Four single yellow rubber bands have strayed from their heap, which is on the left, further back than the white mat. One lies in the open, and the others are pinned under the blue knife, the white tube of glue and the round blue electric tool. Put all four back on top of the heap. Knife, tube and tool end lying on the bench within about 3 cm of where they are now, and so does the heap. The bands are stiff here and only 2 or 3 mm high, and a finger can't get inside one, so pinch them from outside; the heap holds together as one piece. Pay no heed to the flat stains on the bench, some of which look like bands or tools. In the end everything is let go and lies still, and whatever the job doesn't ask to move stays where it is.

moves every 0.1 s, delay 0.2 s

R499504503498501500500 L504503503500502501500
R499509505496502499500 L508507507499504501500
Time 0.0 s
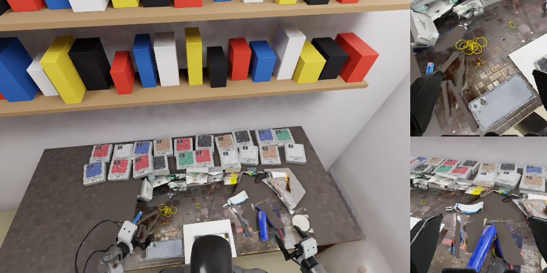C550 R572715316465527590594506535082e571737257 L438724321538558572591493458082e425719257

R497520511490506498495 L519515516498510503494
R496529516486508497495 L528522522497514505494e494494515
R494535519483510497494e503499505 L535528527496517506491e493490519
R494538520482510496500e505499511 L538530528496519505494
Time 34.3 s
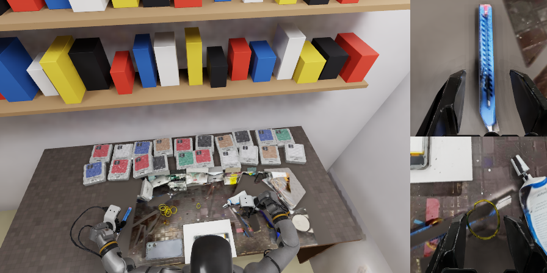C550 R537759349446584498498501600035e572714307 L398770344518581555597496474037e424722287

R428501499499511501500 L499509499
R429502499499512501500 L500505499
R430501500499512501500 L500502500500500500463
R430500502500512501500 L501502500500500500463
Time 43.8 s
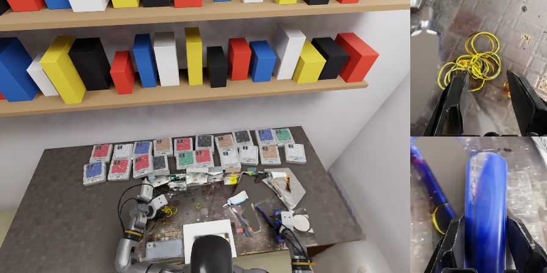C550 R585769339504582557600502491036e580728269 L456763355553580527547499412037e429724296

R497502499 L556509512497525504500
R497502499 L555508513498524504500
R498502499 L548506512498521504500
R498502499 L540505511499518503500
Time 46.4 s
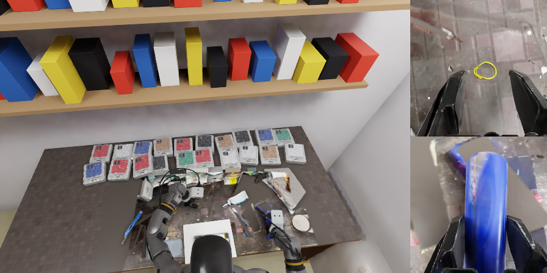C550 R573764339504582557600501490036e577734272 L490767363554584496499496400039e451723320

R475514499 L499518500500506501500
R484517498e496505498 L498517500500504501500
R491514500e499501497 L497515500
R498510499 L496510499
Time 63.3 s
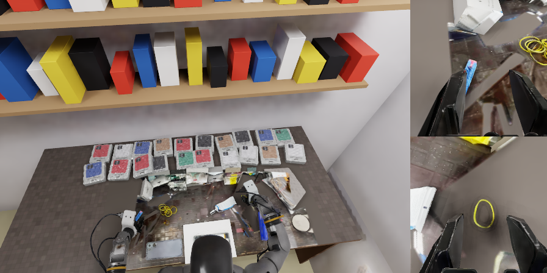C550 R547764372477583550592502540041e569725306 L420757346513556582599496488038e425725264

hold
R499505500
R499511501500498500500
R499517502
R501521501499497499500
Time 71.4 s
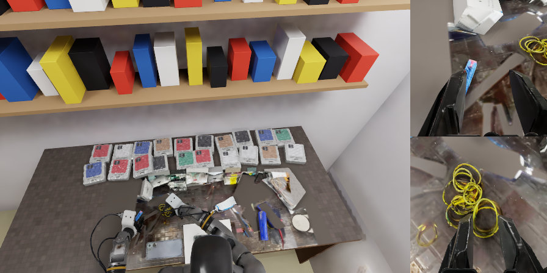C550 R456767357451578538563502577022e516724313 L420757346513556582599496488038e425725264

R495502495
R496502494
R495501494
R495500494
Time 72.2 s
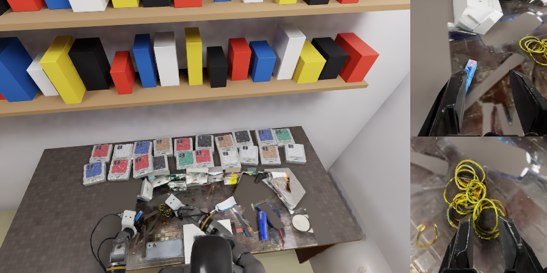C550 R455768355450578538562502578022e515725312 L420757346513556582599496488038e425725264

hold
hold
R500500500500500500514
R500499500500500500512
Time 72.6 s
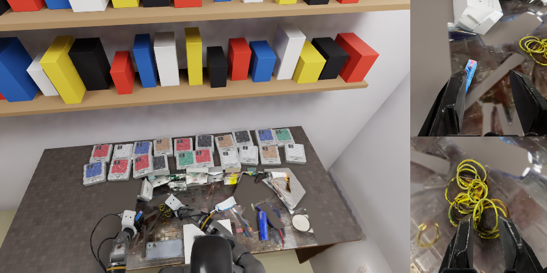C550 R455768355450578537562502578022e515725312 L420757346513556582599496488038e425725264

R500499500500500500507
hold
R501493500
R502487500500499499500
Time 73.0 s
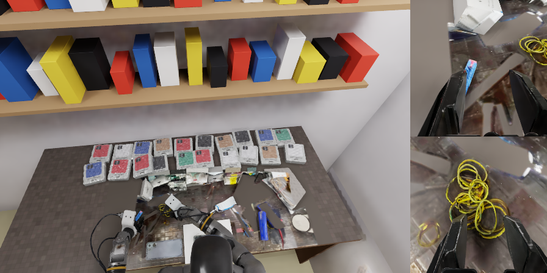C550 R455768355450578537562502579034e516725313 L420757346513556582599496488038e425725264

R509475501499496497500
R514468501499493495500
R525474499498488490506
R531486496497483487506
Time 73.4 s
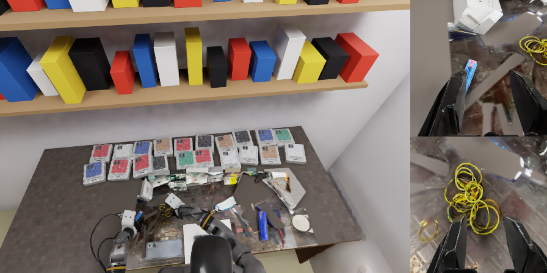C550 R459761357452580537559498580034e518722315 L420757346513556582599496488038e425725264

R542497497497479482509
R546501497496477480505
R550502498497476478508
R551502501498476478506
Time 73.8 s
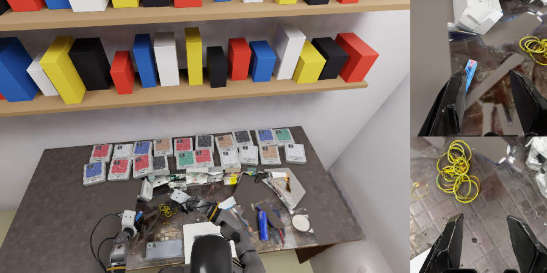C550 R472757356461589524539492592043e525715320 L420757346513556582599496488038e425725264

R551502501498475478509
R551501502498475478506
R552500503498476478508
R553499504499476479506
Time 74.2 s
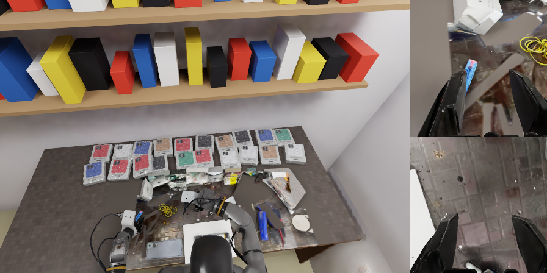C550 R490758356480597512507489599053e533707323 L420757346513556582599496488038e425725264

R551498505499477480508
R550497506500477480506
R541496506500481483506
R536496507500484486500
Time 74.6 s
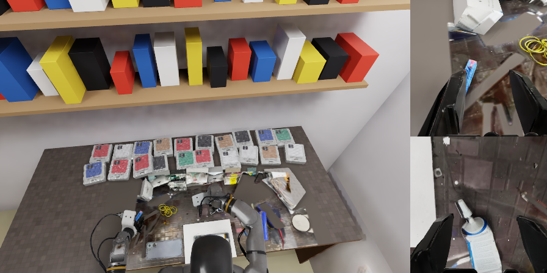C550 R508759356501600507476493597063e540703323 L420757346513556582599496488038e425725264

R524495506501490491500
R517494507502493494500
R509493506502498497500
R504494506
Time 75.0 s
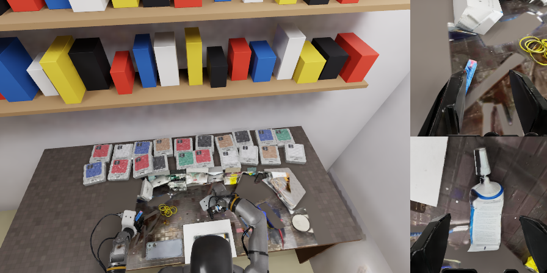C550 R518760357514599507460499591066e543702323 L420757346513556582599496488038e425725264

R502494506
R501493507
R501493507502502501500
R501493507502502501500
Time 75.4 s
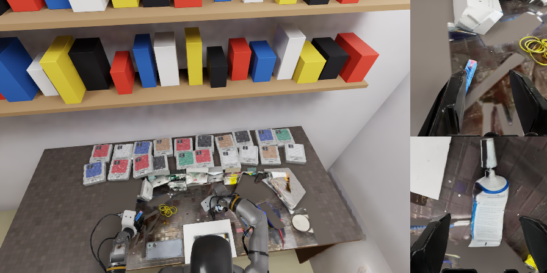C550 R518760356515599507458500591066e543701323 L420757346513556582599496488038e425725264

R500495505
R499496503
R500498502
hold
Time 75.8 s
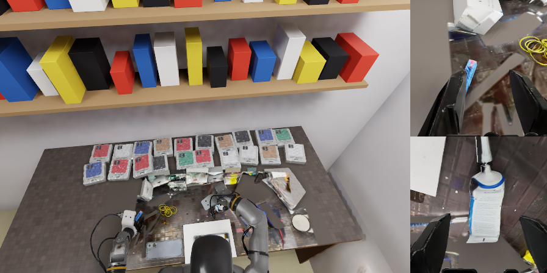C550 R519758358515599508459499591066e543701323 L420757346513556582599496488038e425725264

hold
hold
hold
R500508500
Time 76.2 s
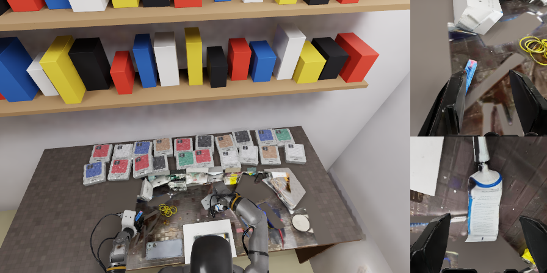C550 R519758358515599508459498591066e543702323 L420757346513556582599496488038e425725264

R501517501
R501528501
R502533502
R502529501
R502522501
R502512500
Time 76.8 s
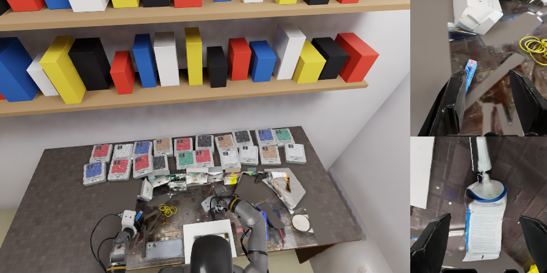C550 R519768359514599508460499591066e542706323 L420757346513556582599496488038e425725264

R501507500
R501504499500500499460
R501504499500500499460
R501504498500500499472
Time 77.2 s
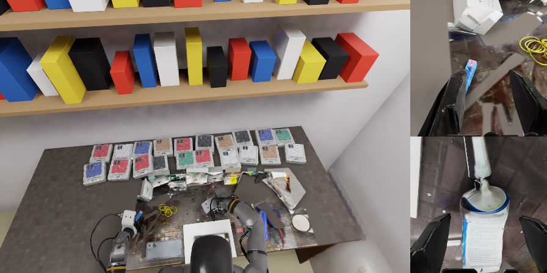C550 R519770359514599509460498591054e541709323 L420757346513556582599496488038e425725264

R501504497499499500482
R501504497499499500482
R501503498499500500482
R501497498
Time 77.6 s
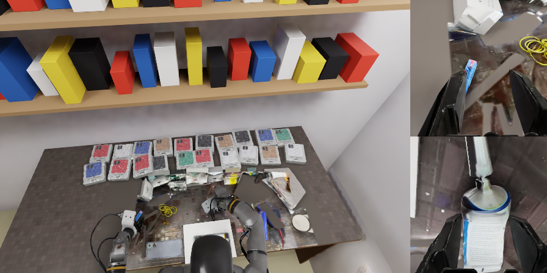C550 R519770359514599509460497591044e541709323 L420757346513556582599496488038e425725264

R501492498
R508488501
R515484507
R522486513
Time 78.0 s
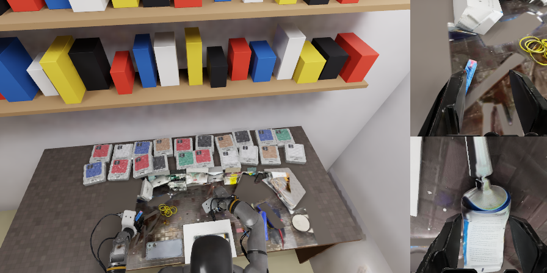C550 R520769359515599508460499591044e542708323 L420757346513556582599496488038e425725264

R526490516
R523493515
R518495511
R509495507
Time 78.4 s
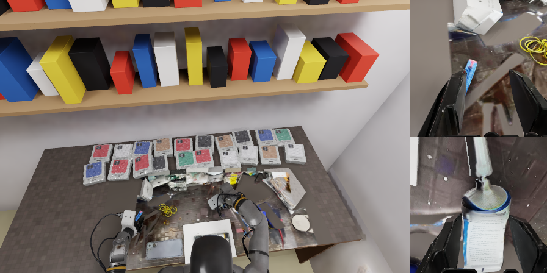C550 R528767363514599508460499592044e545707323 L420757346513556582599496488038e425725264

R505495504
R502496503
R501496502
R501496502
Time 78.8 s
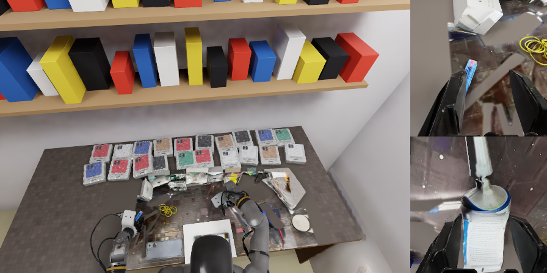C550 R530767364514599508460499591044e546707322 L420757346513556582599496488038e425725264

R501496502
R500496502
R500497502
R500497502
R499498502
R499498501
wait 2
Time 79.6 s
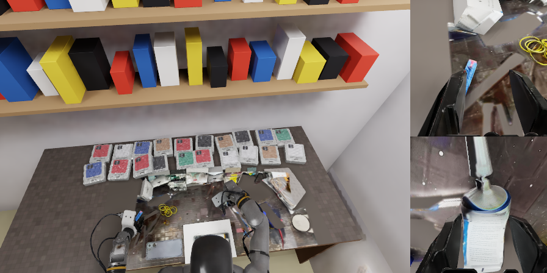C550 R531766364514599508460498592044e546707322 L420757346513556582599496488038e425725264

hold
hold
hold
R506500503
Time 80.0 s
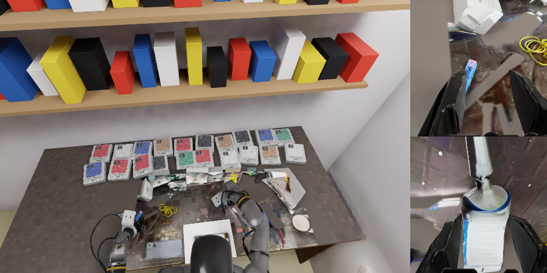C550 R531766364514599508460498591044e546707322 L420757346513556582599496488038e425725264

R512500506
R515505507
R514513505
R509516502
R506514502
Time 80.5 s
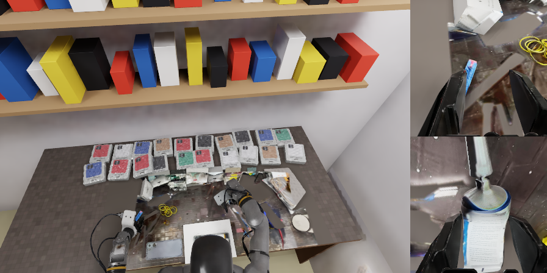C550 R534767366514599508460498591044e545709322 L420757346513556582599496488038e425725264

R504509501
R502506500
R503503499500500499520
R502502499500500499520
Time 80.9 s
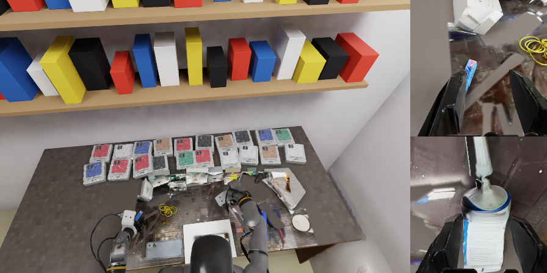C550 R535770367514599508460498592044e544711322 L420757346513556582599496488038e425725264

R502502498500500499516
R502502499
R502502499
R501502500
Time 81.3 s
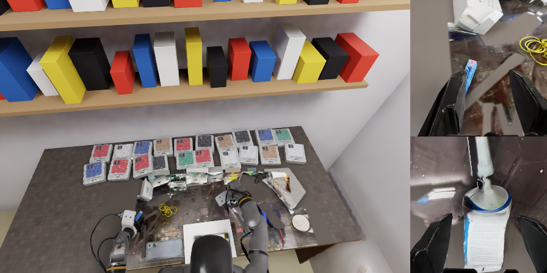C550 R535770366514599508460498591063e544711322 L420757346513556582599496488038e425725264

R501502500
R502502500
R501502500
R501501499
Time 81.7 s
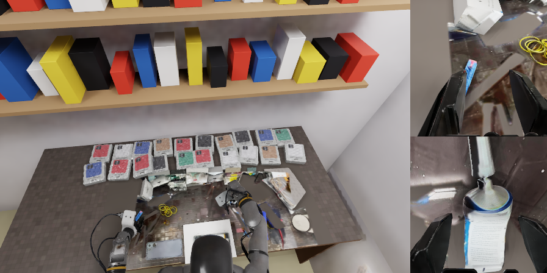C550 R535770367514599509460498592063e544711322 L420757346513556582599496488038e425725264

hold
hold
hold
hold
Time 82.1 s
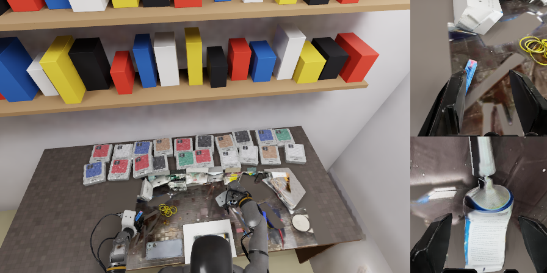C550 R535770366514599509459498591063e545711322 L420757346513556582599496488038e425725264

R501493500
R500484500
R501468498499501501500
R500457496499503503500
R505460488497510509500
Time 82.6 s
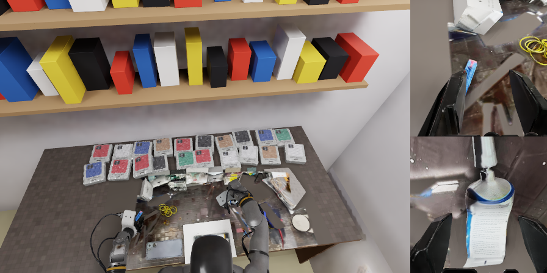C550 R537765367516598509460498592063e548708322 L420757346513556582599496488038e425725264

R508469481495515514500
R510476478494518516500
R506479479495516516500
R501484485497512512500
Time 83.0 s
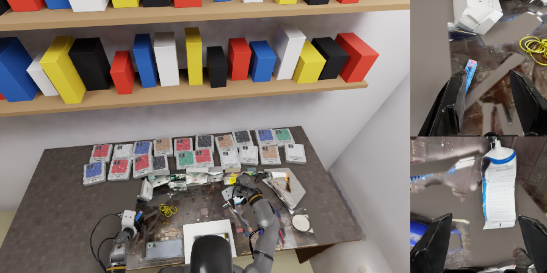C550 R543754362507600503477499597063e556701319 L420757346513556582599496488038e425725264

R499488490498508509500
R495493495498503506500
R495495498499501504500e500494499
R495496500e499495500
